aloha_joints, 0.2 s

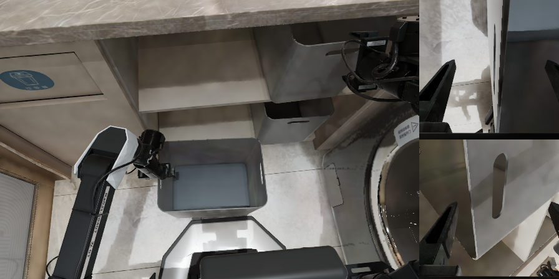R joints 4 101 -81 11 -4 91, 481 -309 679, 77 1 -63, -63 -2 -77, 91. L joints -18 160 -87 7 -4 -15, 367 190 230, -3 -10 -99, -6 -99 10, 92. Camera 117 40 1183, 36 -3 -93, -9 -100 0
[-0.312, 2.799, -1.520, 0.129, -0.068, -0.254, 0.91, 0.076, 1.763, -1.416, 0.185, -0.062, 1.584, 0.90]

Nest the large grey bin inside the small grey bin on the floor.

[-0.307, 2.690, -1.458, 0.174, -0.053, -0.256, 1.00, 0.070, 1.837, -1.456, 0.152, -0.063, 1.587, 0.87]
